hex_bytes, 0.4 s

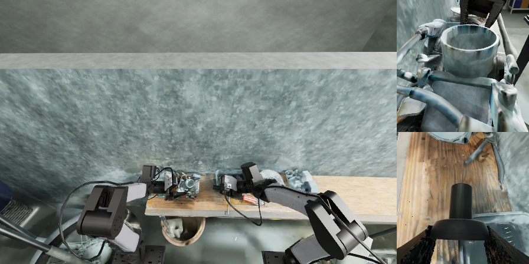R 106 797 363, -72 65 23, 13 -21 97, 49. L -88 781 360, 94 32 11, 12 1 -99, 54. Camera 869, -2 73 69, 100 2 0

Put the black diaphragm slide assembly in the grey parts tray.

6699C06A278567371389177487990C89C83E808D9F
